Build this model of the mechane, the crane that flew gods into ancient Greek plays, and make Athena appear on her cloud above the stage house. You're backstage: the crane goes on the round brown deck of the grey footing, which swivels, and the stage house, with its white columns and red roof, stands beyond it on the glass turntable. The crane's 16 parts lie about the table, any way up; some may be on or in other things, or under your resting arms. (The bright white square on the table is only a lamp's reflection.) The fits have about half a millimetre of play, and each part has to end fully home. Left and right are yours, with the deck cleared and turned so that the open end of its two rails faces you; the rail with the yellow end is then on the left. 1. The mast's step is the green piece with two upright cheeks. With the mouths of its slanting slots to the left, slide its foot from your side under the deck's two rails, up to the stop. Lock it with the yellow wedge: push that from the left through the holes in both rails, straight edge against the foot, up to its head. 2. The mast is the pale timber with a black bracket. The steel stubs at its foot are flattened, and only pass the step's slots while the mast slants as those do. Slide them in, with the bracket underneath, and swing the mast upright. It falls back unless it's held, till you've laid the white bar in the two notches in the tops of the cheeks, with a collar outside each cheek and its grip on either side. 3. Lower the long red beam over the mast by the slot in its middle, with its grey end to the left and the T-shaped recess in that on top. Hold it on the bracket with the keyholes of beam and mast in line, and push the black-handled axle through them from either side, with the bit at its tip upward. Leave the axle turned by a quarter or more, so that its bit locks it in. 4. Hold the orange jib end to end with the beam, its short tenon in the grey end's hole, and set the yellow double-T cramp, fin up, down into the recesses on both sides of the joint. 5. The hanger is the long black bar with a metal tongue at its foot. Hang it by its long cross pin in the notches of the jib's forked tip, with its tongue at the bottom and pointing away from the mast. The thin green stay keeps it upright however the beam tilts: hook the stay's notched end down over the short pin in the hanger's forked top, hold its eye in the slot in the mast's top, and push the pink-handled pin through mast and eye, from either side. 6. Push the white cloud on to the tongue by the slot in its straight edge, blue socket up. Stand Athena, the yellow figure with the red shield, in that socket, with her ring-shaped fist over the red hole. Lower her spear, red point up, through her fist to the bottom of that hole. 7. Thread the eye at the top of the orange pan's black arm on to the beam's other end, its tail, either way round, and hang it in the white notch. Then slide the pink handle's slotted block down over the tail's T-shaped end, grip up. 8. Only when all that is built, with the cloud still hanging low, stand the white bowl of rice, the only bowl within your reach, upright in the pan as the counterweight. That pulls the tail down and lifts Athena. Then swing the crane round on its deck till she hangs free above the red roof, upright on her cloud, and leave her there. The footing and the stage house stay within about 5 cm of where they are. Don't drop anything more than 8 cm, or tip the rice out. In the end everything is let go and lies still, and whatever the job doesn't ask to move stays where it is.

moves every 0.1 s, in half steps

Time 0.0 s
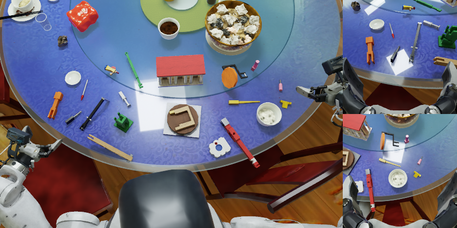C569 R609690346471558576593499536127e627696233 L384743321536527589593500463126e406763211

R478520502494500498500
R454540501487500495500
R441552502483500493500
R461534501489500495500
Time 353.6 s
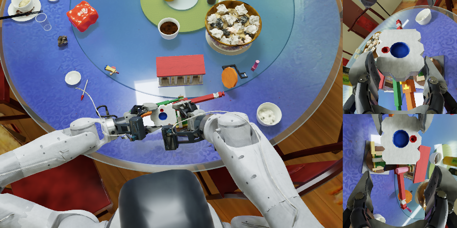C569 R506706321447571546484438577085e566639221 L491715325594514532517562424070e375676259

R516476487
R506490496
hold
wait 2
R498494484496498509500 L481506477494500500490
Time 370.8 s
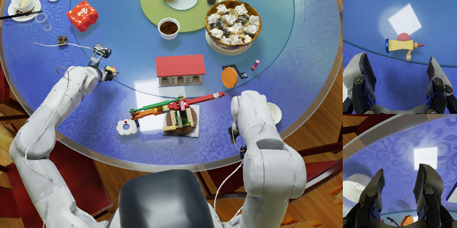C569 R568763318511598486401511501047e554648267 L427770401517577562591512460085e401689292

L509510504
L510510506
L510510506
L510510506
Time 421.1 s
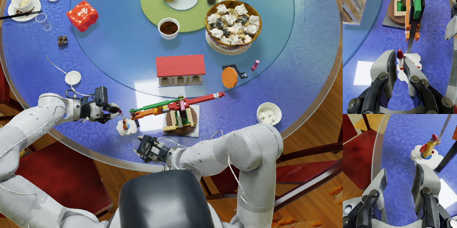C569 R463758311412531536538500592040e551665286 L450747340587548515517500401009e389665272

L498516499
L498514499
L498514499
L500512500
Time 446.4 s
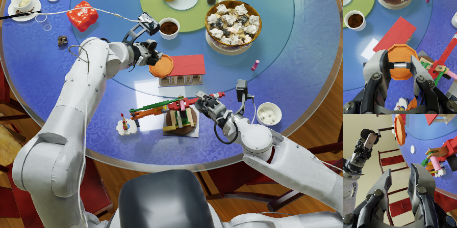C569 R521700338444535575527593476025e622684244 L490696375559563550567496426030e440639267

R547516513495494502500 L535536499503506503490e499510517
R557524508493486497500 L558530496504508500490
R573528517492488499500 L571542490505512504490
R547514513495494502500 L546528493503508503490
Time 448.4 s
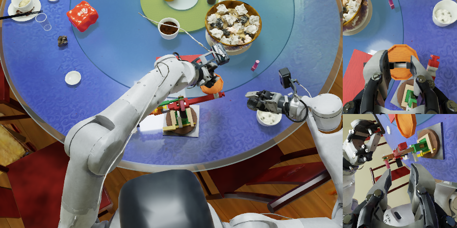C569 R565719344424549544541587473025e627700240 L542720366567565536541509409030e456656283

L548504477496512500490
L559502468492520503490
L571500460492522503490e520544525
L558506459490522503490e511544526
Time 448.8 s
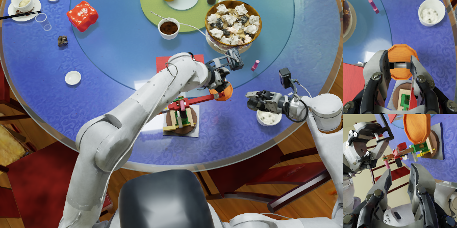C569 R565719344424549544541587473025e627700240 L552722360568569524528506404030e460662286

L547508459487520499490
L533512466491516501490
L522508477496510500490
L505512489
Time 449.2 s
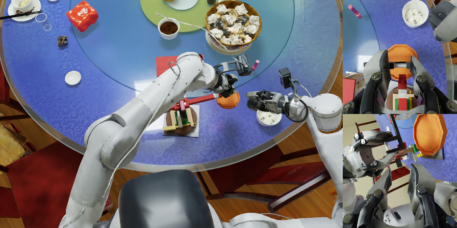C569 R565719344424549544541587473025e627700240 L558724354569571514519501402030e462667288

L494518493e479508513
L489520495e474508515
L497510490
L499510493
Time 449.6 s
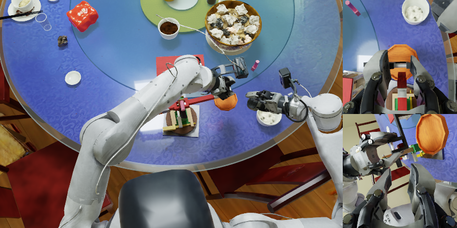C569 R565719344424549544541587473025e627700240 L556727354569571514519501402030e458667290

L495512496
L494512498
L493512497
L494508498e485510511
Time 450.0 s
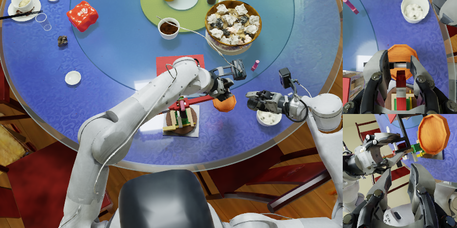C569 R565719344424549544541587473025e627700240 L554729354569571514519501402030e457667290

L496504498e487510510
L505498493
L504500495
L503500497
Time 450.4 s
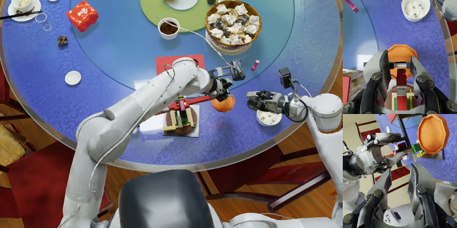C569 R565719344424549544541587473025e627700240 L554729354569571514519501402030e456668291

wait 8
L502502496499502502490
hold
hold
hold
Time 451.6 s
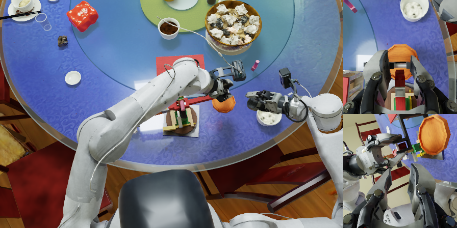C569 R565719344424549544541587473025e627700240 L555730353569571513518500402030e456668291

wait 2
L497500501
L496502500
L492502499
L489502500
L488500502e482504508
L486502503e479504509
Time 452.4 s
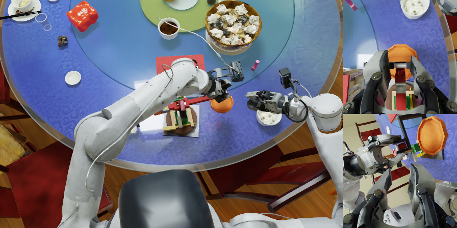C569 R565719344424549544541587473025e627700240 L553730353569572513518501402030e454668292

L488500497
L488502497
L487502499
L485502500
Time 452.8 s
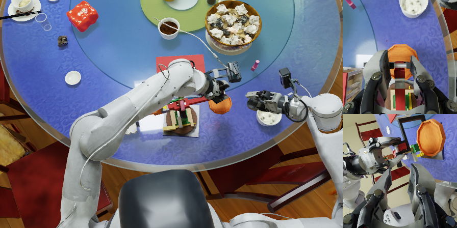C569 R565719344424549544541587473025e627700240 L551730352569571512517500402030e451668292

L485504500
L500500500500500500490
L500500500
hold
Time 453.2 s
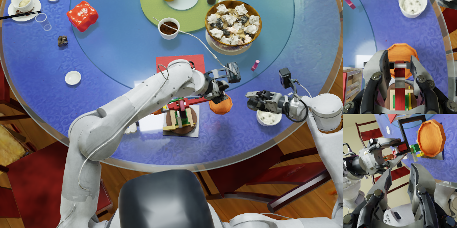C569 R565719344424549544541587473025e627700240 L551730351570571512517500402030e451668292

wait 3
L501500503501502503490
L503500503500504506490
L498502504
L495502502
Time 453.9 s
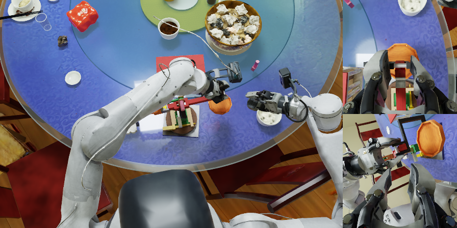C569 R565719344424549544541587473025e627700240 L551730352568573511516500401030e452668292

L489502500
L486504498
L487504499
L487504499
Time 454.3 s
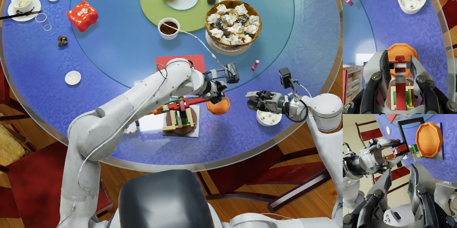C569 R565719344424549544541587473025e627700240 L549731351568572511515500401030e450667292

L487504501e481500505
L487504501e481502505
L490502498
L488504497
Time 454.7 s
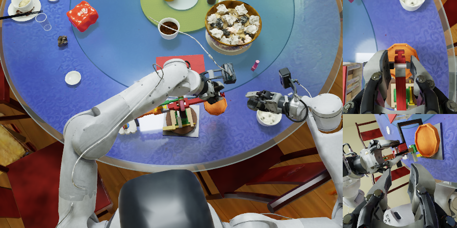C569 R565719344424549544541587473025e627700240 L546731351568573511516500401030e447667293

L488502497
L490506498
L489508500
L491510501
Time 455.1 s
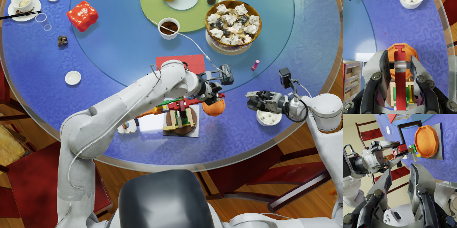C569 R565719344424549544541587473025e627700240 L544732350568572511515500401030e445667293

L493510501
L497514501
L497514501
L497510501
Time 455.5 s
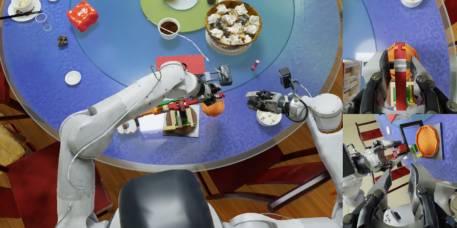C569 R565719344424549544541587473025e627700240 L544734351568572511516500401030e445667293

L499506502
L499504502
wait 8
L500500500500500500516
L500500500500500500516
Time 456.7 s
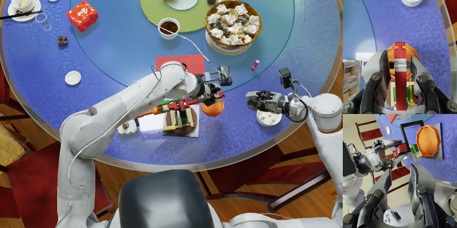C569 R565719344424549544541587473025e627700240 L544734351568573511516500401037e445667293

L500500500500500500514
hold
hold
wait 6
R510516523505500487500 L488488497
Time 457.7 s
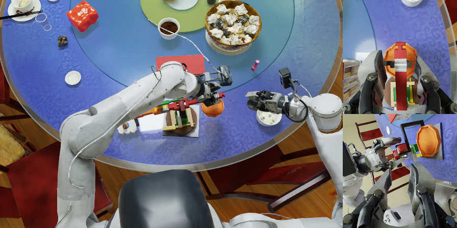C569 R565719345425550544542587474025e627699241 L543734351568573511515500401045e444667293

R522532546510498476500 L474474496
R521530539506500479500 L477472499
R523534540506500479500 L477472497
R525538549511498474500 L473470493
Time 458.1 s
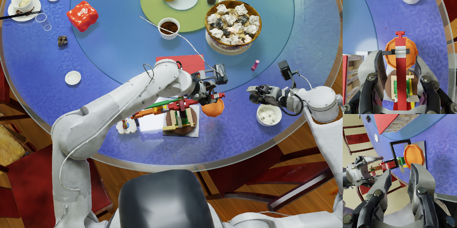C569 R570725354434558547557580481025e624692246 L538730350568573511516500401045e440664292

R521532539506498479500 L477470497
R523532540506498479514 L493484497
R527538550510498471514 L502496496
R521532539506500479509 L502498496
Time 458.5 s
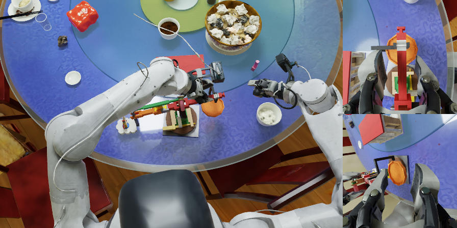C569 R574732363444566550570570487037e620687253 L536727350568573511516500401045e438662291

R519532538506500479500 L501496498
R528538548511498472500 L501496498
R522530537508498480500 L503496499
R521532539506500479500 L503496499
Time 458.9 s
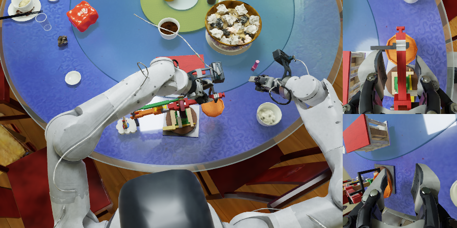C569 R579738371454571554581558492038e617684259 L536727350568573511516500401045e438662291

R527536550509498473500 L501496498
R519530538506498479500
R523532538508500480500 L503496499
R526538547511498474500 L502496501
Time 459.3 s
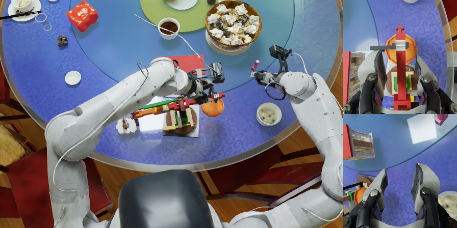C569 R583744380466573559590544497038e612683266 L536727350568573511516500401045e438662291

R520532536506498479500 L502496501
R521532539506498479500
R527536550511498472500
R520534536506498479500
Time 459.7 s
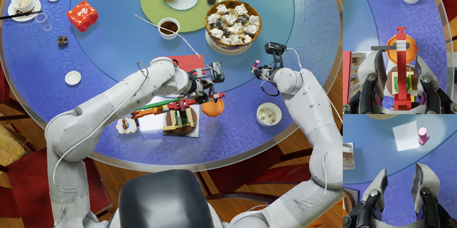C569 R588751389478574563596528501038e607683273 L536727350568573511516500401045e438662291

R519532534506498481500
R524530542510500476500
R520532536508498480500
R511520520503498488500
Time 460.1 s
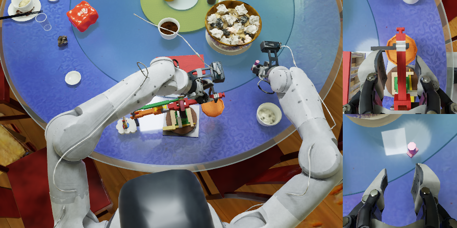C569 R591756396487573567599514504038e602685279 L536727350568573511516500401045e438662291

R512516518502500490500
R511514522505500489500e492516514
R512516518505500489500e495516513
R507512516505500493500
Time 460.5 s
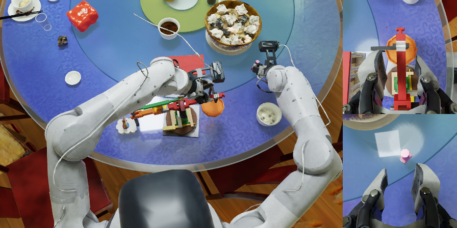C569 R594759400492572569600507504038e601687282 L536727350568573511516500401045e438662291

R507508514502500494500
R507510509502500494500
R507508509502500494500
R505510509500500494500
